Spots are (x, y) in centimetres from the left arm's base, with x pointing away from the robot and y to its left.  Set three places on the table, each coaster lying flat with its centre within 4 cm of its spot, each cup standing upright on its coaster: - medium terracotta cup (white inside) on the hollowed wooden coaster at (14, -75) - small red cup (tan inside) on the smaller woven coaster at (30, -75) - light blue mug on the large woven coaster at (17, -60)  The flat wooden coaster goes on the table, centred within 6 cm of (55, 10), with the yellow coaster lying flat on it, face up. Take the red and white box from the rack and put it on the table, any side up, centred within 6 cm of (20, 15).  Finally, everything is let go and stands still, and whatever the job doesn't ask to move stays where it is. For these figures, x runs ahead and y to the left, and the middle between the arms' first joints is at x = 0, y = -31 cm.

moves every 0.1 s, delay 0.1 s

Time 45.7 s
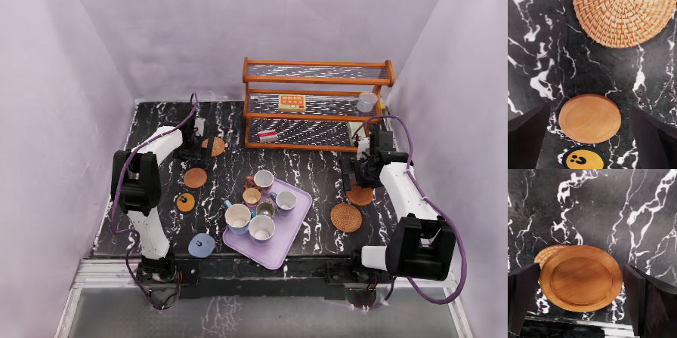C559 R584710363497592540600500509084 L439723400505593537599501484087

R540520463492519501500 L500497500
R539521463492519501500 L500497501
R537523463492517501500 L500497501
R534524464492516502500
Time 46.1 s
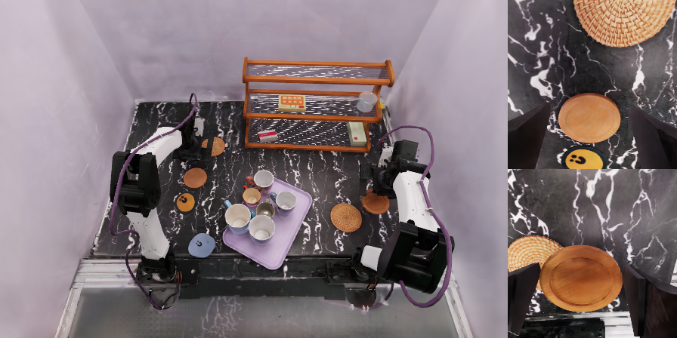C559 R596711356505592540599499489084 L439722400505592538599501485087

R531526467493515502500
R526526472494514502500
R521526477495512502500
R517524482496510502500
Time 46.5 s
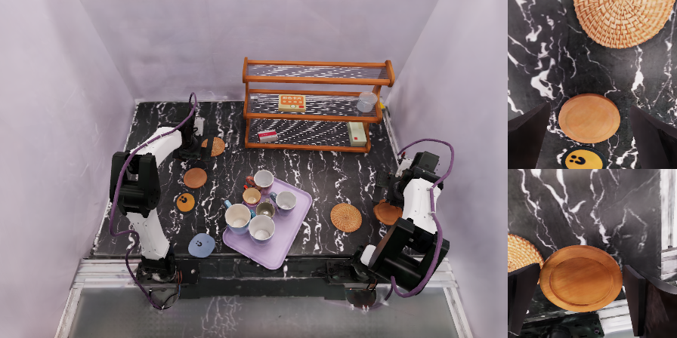C559 R607715348512593535596499471084 L439722400505592539599501485087

R512522486496507502500
R508524488496505503500
R504526489496504503500
R502527488495504504500
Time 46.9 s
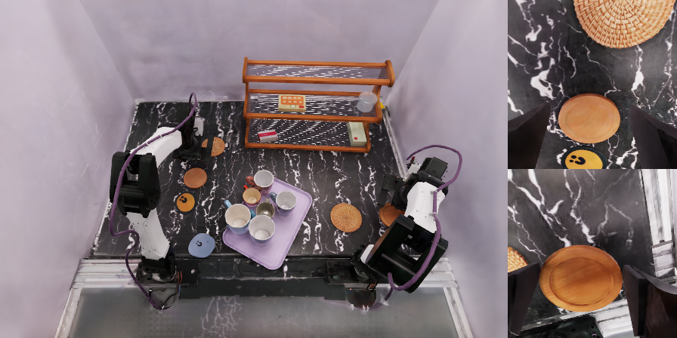C559 R612717345516592535593498463084 L439722400505592539599501485087

R501526489495504503500
R502524490496504503500
R502525489496504503500
R502524488496505503500
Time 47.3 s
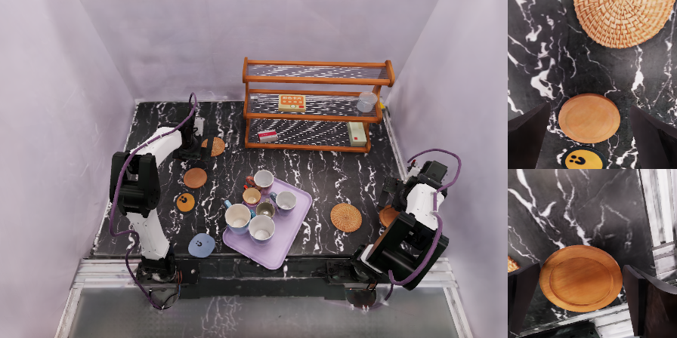C559 R614721345517592534592498460084 L439722400505592539599501485087

R500522489495504504500
R498519490495503504500
R497517491495502504500
R497516490495502504500
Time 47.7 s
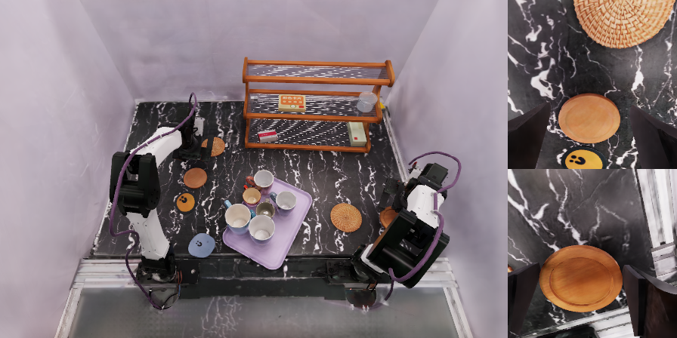C559 R615722344517592534591498459084 L439722400505592539599501485087

R497516490495502504500
R497516490495503504500
R497515490496502503500
R497515490496502503500
R496515490496502503500
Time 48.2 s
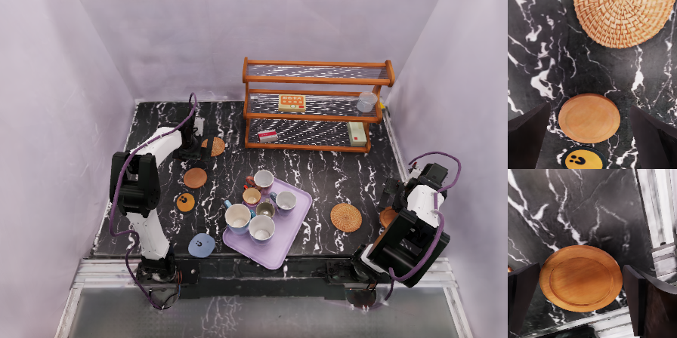C559 R615723344517592534591499459084 L439722400505592539599501485087

R496515489495502504500
R496515489495503504500
R496515489495502504500
R496515489495502504500
R496515489495502504500
R496515489495502504500
R496515489495502504500
R496514490496502503500
R496512491496502503500
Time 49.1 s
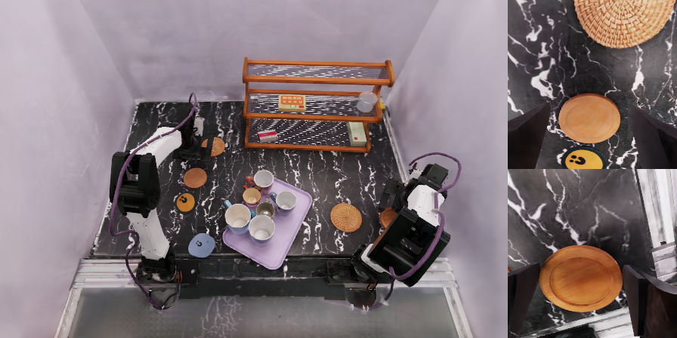C559 R615723344517593533591499458084 L439722400505592539599501485087

R496512492496502503500
R496511492497502503500
R497511492497501502500
R497510493497501502500
R497510493497501502500
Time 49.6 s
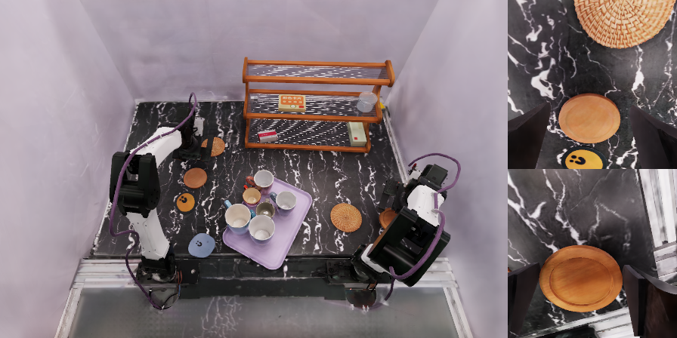C559 R615724344516593533591499458084 L439722400505592539599501485087

R497510493497502502500
R497510493497502502500
R497514490497502502500
R497518488497501502500
R497521487497501502500
R497521488497501502500
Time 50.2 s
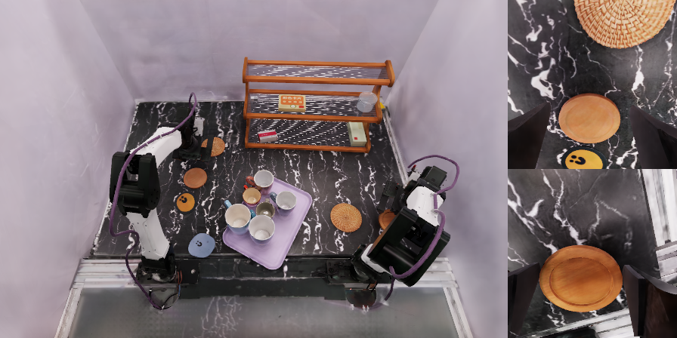C559 R614725343516593533591499458084 L439722400505592539599501485087

R498520491
R498520493
R498520493
R498520494
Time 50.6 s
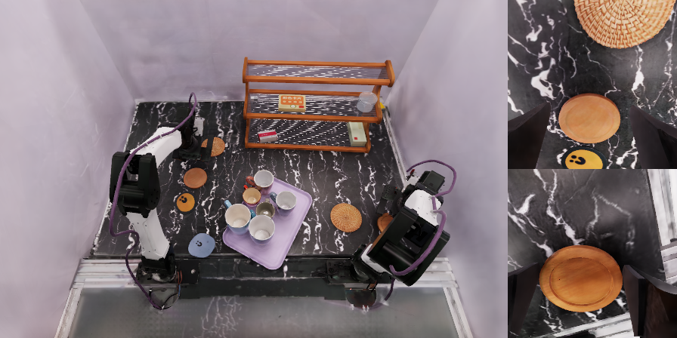C559 R614729341516593532590499457084 L439722400505592539599501485087

R498518494
R498517494
R498514494
R497512493498500502500
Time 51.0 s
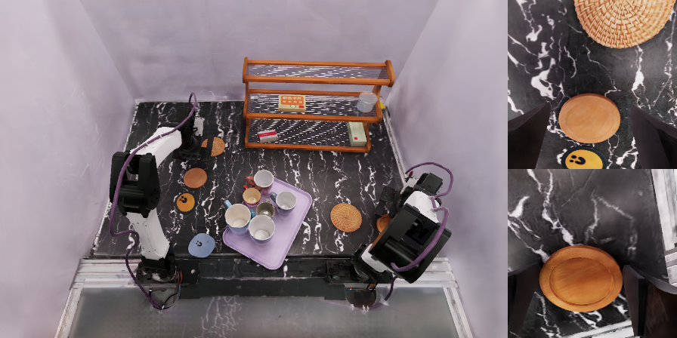C559 R615732341517593532590499457084 L439722400505592539599501485087

R496512493497500502514
R496512492497500502506
R496512492497500502505
R495512491497500503500
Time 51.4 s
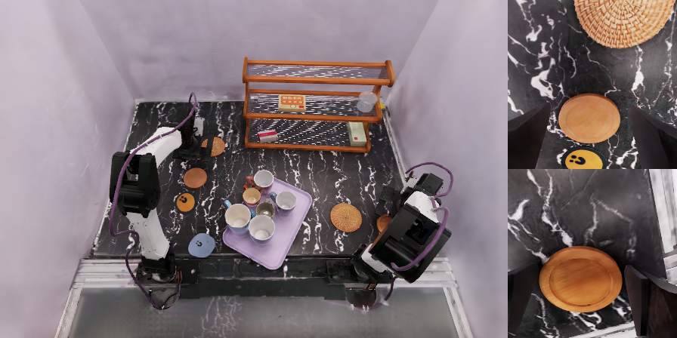C559 R615732342517593533590499457088 L439722400505592539599501485087

R495512491496500503500
R495512491496500503500
R496512494496500503500
R497512496496500503500
R499500498496500503500 L499506497498500500500
R500489501496500503500 L498511494497500500500
R491477504497497503500 L498515491496500500500
R482469507497493502500 L498517491495500500500
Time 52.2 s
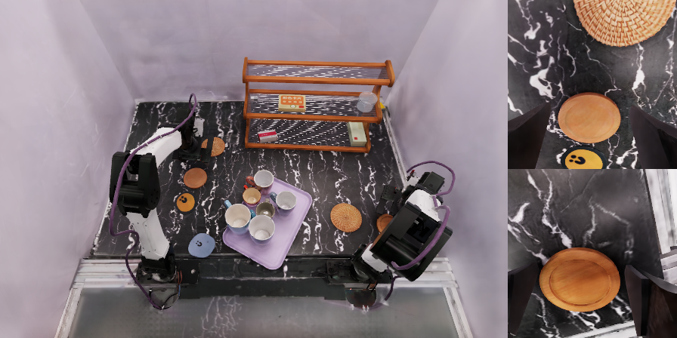C559 R616730343517593533590499457088 L439723399505593537599500485087

R478475503496492503500 L499513494496500500500
R467482501496491503500 L499511498
R461489500495491504500 L499512499
R453491502495489504500 L499514499
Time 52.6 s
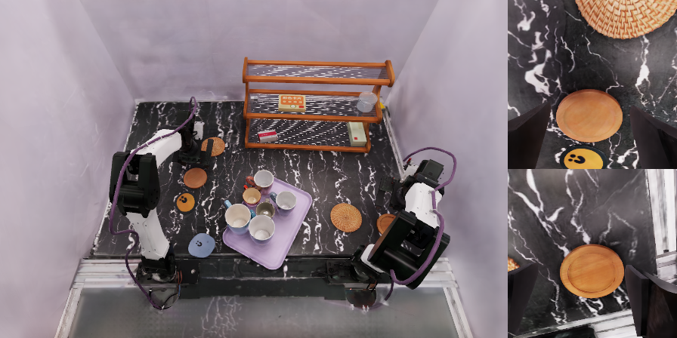C559 R611721347514592536594499467088 L439725397505593535599500486087

R464493500496493503500 L499513500
R467492501496494502495 L500513500
R467491503496494501495 L500514500
R461490506496492500490 L500516499
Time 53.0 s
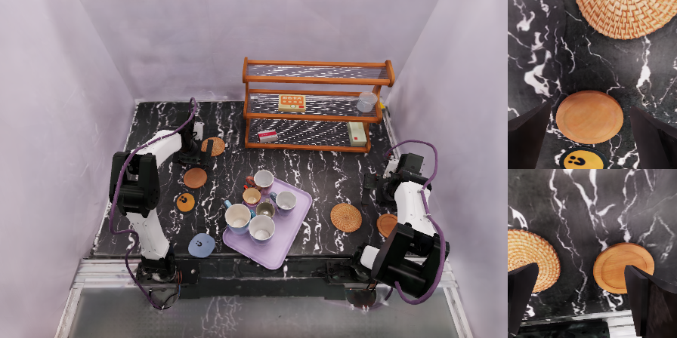C559 R598718350507593537598501481086 L439725397506593536599500486087

R469492504497494500490 L500516499
R470492503497495500490 L500517499
R470492503497495500490 L500517499
R463490506497493500490 L500519499497501501500
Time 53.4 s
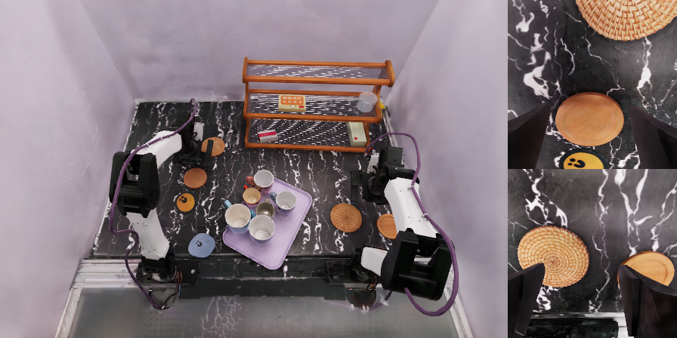C559 R587715353501593537600501493073 L439726397506593536599500486087

R470493505497494500490 L500519498497501501500
R472496504497495499490 L500519499497501501500
R471497505496495499490 L499520498496501501500
R465496507496493498490 L500520499496501501500
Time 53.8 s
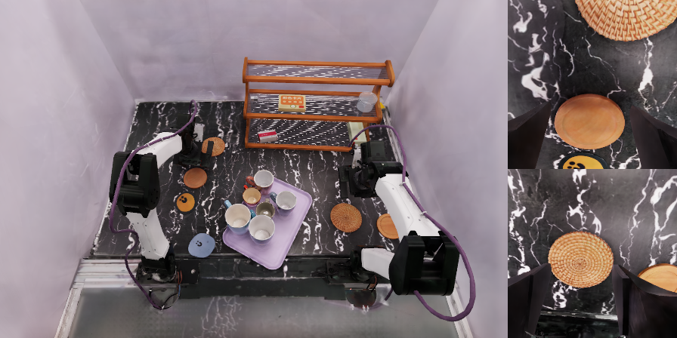C559 R575712357496592539600502506059 L439728397506593537599500486087

R472496506496495498490 L500519499496501501500
R473497507497495498490 L500519498496501501500
R472497507497495498490 L499519498497501501500
R465496509497492498490 L499520498497501501500
